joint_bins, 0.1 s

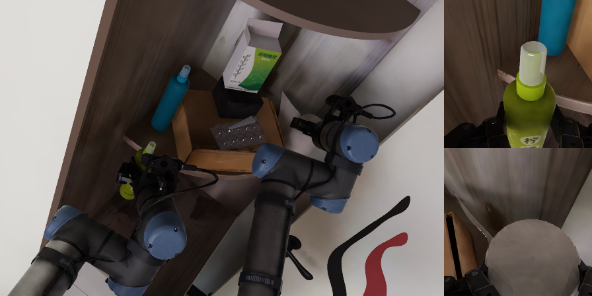R joints -111 -87 -78 -61 89 1, 517 -578 580, 64 -28 -71, -40 -92 0, 74. L joints -125 -82 -106 -26 113 -16, 462 -140 485, 85 -12 -52, -14 -99 0, 45. Camera -125 197 1415, 51 -44 -74, -22 -90 38

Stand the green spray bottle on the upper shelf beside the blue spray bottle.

128 127 129 130 130 126 96 128 128 132 123 129 127 16
